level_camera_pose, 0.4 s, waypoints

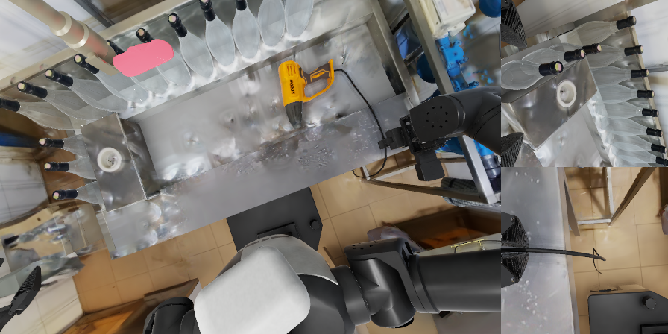R 388 810 82, 9 99 -7, -96 7 -27, 5. L -615 515 -226, 13 58 81, 98 2 -18, 92. Camera 921, -9 100 1, 100 9 0
R597703270509599493404507473005 L346629194513558581598502482092

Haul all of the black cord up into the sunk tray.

R586700285502600502402503483000
